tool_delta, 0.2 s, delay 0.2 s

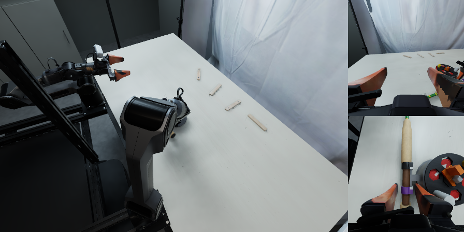R -35 647 440, -27 91 31, 76 0 65, 38. L -232 497 678, 89 17 41, 42 2 -91, 100. Camera 688, 1 79 61, 100 -1 0

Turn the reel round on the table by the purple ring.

R500500500500500500462 L500500500
